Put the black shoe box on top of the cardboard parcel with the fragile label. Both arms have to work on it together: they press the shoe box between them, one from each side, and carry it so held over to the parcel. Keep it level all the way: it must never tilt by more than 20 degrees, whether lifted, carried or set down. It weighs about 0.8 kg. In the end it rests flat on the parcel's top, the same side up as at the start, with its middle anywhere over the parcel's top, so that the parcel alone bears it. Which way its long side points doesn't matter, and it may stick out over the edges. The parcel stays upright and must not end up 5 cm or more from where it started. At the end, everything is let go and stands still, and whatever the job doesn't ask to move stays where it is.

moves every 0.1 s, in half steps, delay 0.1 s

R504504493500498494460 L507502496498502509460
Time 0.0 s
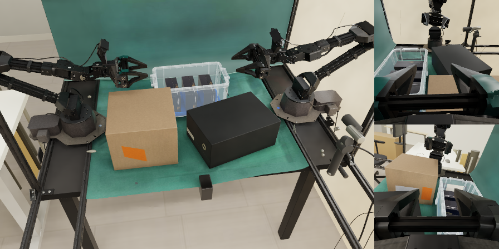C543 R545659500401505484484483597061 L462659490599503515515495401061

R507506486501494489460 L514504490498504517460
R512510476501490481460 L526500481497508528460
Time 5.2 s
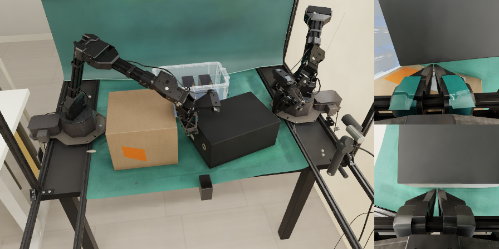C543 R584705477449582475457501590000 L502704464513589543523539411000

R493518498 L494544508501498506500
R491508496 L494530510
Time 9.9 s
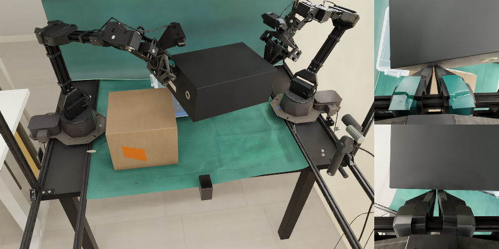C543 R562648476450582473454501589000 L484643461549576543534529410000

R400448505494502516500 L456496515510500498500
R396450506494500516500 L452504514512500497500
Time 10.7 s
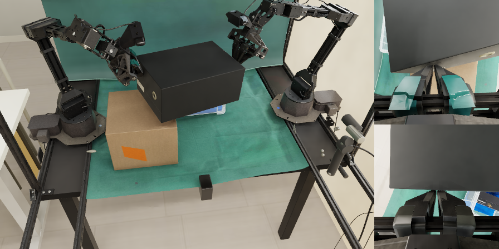C543 R537648475454583470449502586000 L460642458551577539528528408000

R404456504493500520500 L458516507514500497500
R402458504493500520500 L458518505515498494500
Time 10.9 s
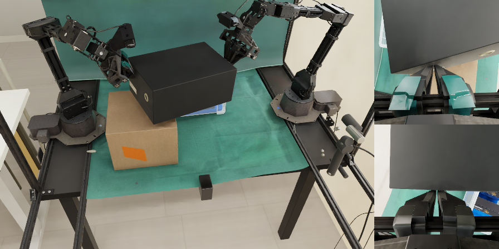C543 R530649476454584470448502586000 L453644456551577538526528408000

R399460501493498520500 L456518505513498495500
R405460501491498521500 L460518504515498494500
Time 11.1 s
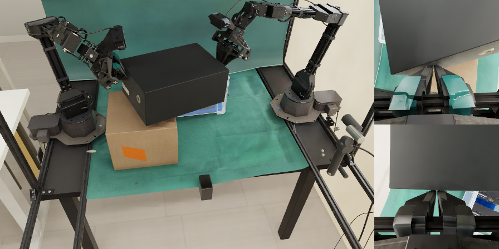C543 R523650476455584470447502585000 L447645456552577537525528407000

R406460497491500521500 L458520505515498494500
R404462496491500521500 L456524505515496492500
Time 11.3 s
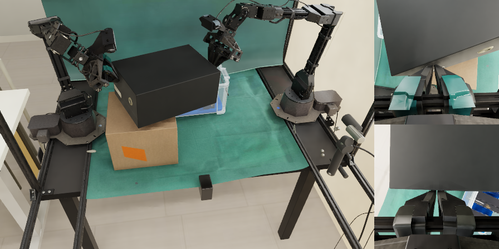C543 R517652476455584469447503585000 L441646455552577537524528407000

R410460494491500521500 L460522504515496492500
R413462491491500521500 L462524504515494492500
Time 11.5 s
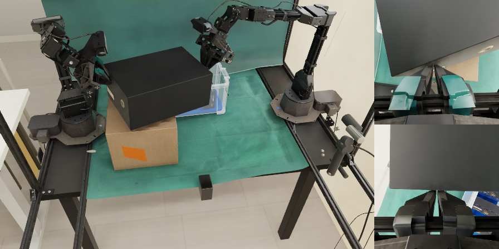C543 R511654475456584469446503584000 L434648454552577536522529407000

R413462491491500523500 L462528504515494492500
R426464492491500523500 L472532505515492492500
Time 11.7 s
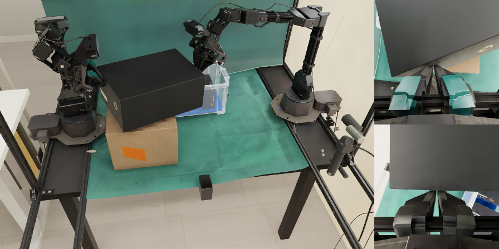C543 R505656475457584469446503584000 L429650454552577536522529407000

R440466493491500523500 L484534504512492491500
R461468493491502523500 L501538506512492491500
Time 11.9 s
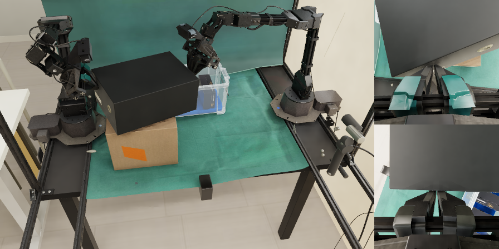C543 R501659475457585469446503584000 L425653454552577537522529407000

R474468494490502525500 L512538505512494491500
R482464494491500523500 L520528507514492490500
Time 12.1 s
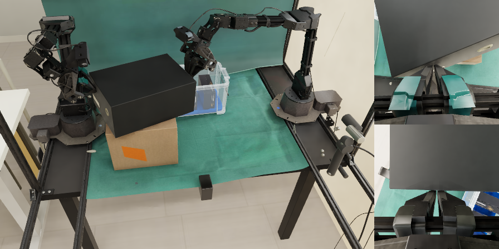C543 R500660475455583468446503584000 L423656453552577536521529407000

R486472495493500520500 L522520507512492491500
R491476496494500516500 L522514507512492489500
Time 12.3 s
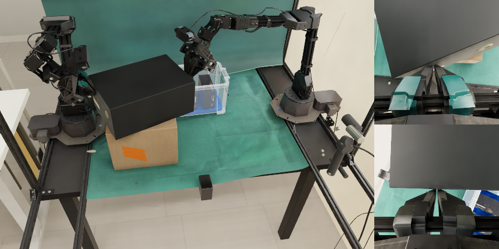C543 R499660475453582468446502584000 L423658453552577536521530407000

R493484496493500514500 L522512507512492489500
R493488496495500514500 L522510507514492488500
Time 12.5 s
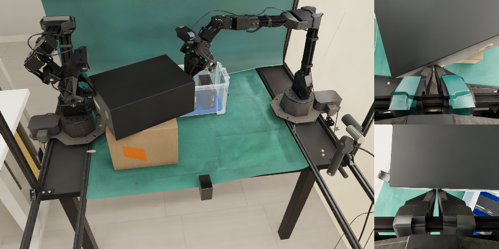C543 R499660475451581467446502584000 L423659453552577537522529407000

R495492495495500512500 L522512505514492490500
R497500497496500509500 L520514505514492490500
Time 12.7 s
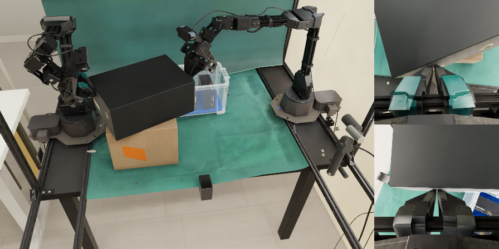C543 R499660475449579467446501584000 L423659453552577536522529407000

R500504498498500507500 L520514505514492490500
R497502497 L520514505514492490500
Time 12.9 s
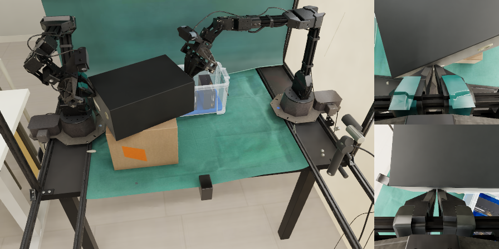C543 R499660475448579466446500584000 L423659453553577536523529407000

R499498496 L520512505515494492500
R498496499 L520512505515494492500
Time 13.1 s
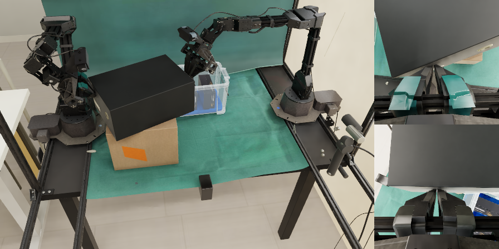C543 R499661475448579467446500584000 L423659453553577536523528407000

R499496496 L520512505515494492500
R499496496 L520512505515494492500
R497496497 L520512505515494494500
R497498497 L520510505513494495500
R499494496 L520512505513494495500
R497496497 L520510505513494495500
R497494497 L520510505513494493500
R499494496 L518512506515492494500
R499494496 L518512506515494494500
R499494496 L518512506515494494500
R512494505497498503540 L497508495513494495540
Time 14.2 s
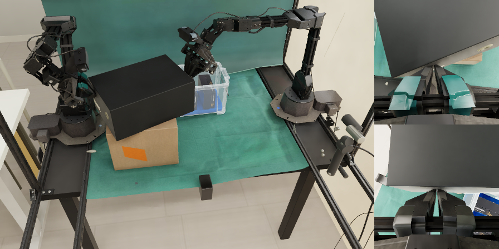C543 R499661475448579467446500584000 L423659453553576536523528407000

R524494514497498503540 L475504484515494494540
R536474522497500503540 L464490474514496497540
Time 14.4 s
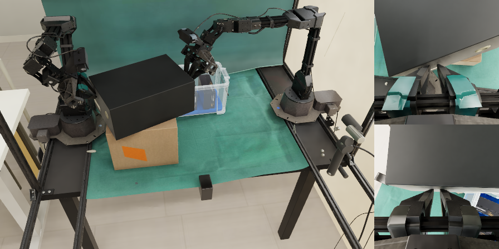C543 R500665476450580467446501584028 L422659453554575539527529408030

R544438528496500507531 L459476467512500499530
R545406524494500510518 L463456468510500499517
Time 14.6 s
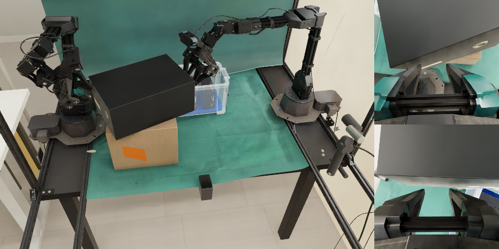C543 R503664478451581467446502584052 L419656451555574539526529408054

R542390520497500511508 L468442471511498501507
R533382514497500511500 L475434475511498501500
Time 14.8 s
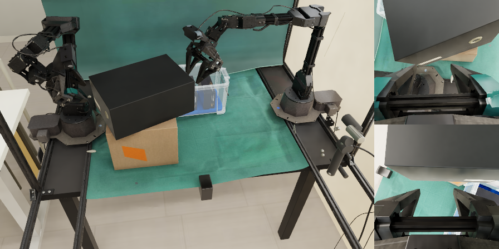C543 R506659480451581467446502584059 L416650449554574539527529408060

R527372510497500511500 L482432480510498499500
R520402505496500509500 L490458484510500499500
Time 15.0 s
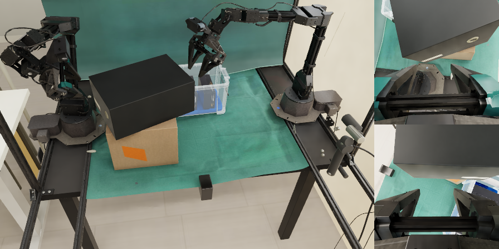C543 R507652481451581467446502584059 L414644448554574540527529408060

R515430502494500510500 L494486485510500499500
R511452501495500512500 L498504486510502499500
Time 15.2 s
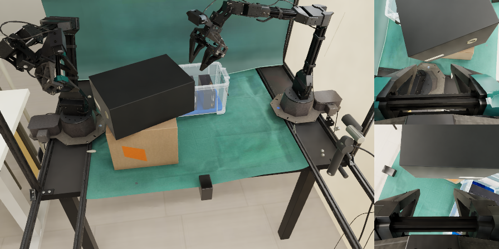C543 R508649482451581467446502584059 L414641448554574540527529408060

R511454501495500512500 L499508488510502499500
R510454499497500511500 L499508488510502499500
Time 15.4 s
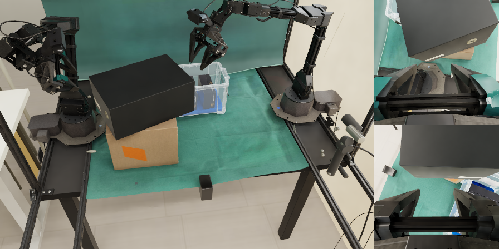C543 R508649482451581467446502584059 L414641448554574540527529408060

R512456499496498509500 L499508488510500499500
R508464500496498509500 L499508490508500498500
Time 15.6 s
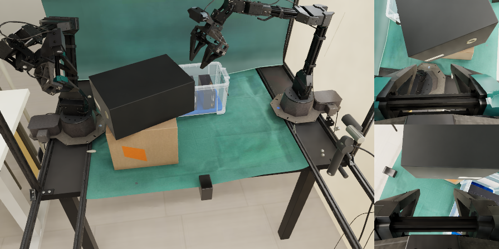C543 R509646482449579466446501584059 L414641447554573541527531409060

R504480499 L499504494
R502492500
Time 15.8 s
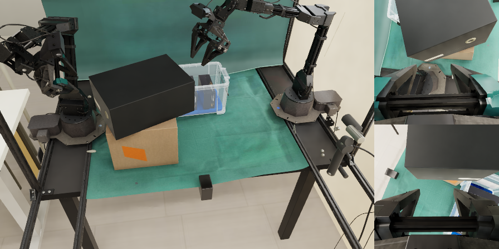C543 R509644482448578465446501584059 L413642446554572542527533409060

hold
hold
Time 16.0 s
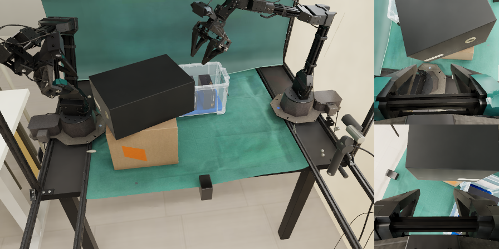C543 R509643482447578465446501584059 L413642446555572542527533409060

hold
hold
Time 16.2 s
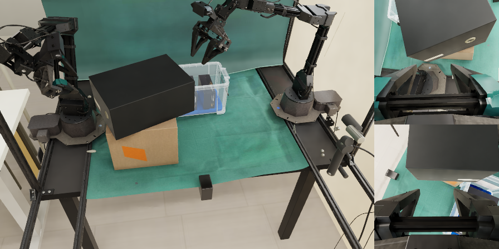C543 R509643482447577465446501584059 L413642446555572543527533409060

hold
hold
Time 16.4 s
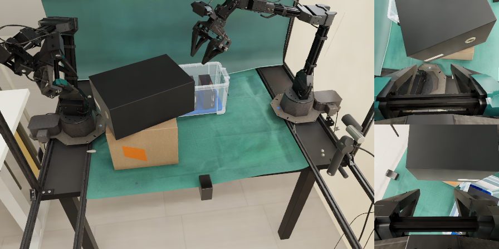C543 R509643482447577465446501584059 L413642446555572543527533409060

hold
hold
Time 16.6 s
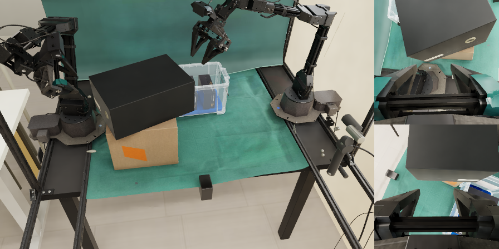C543 R509643482447577465446501584059 L413642446555572543527533410060

R500504500
hold
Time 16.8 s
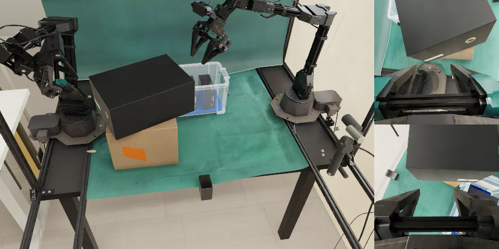C543 R509643482447577465446501584059 L413642446555572543527533410060

hold
hold
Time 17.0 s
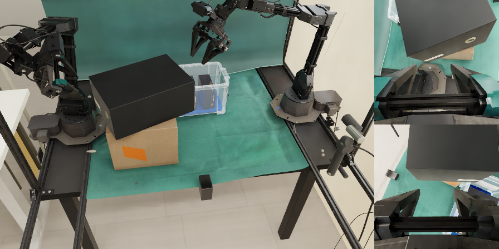C543 R509643482447577465446501584059 L413642446555572543527533410060

hold
hold
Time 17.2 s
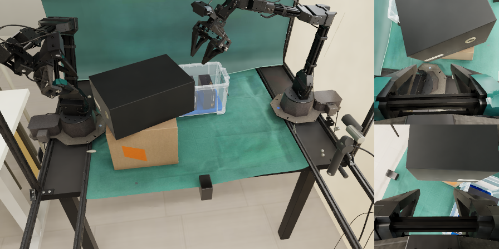C543 R509643482447577465446501584059 L413642446555572543527533410060

done
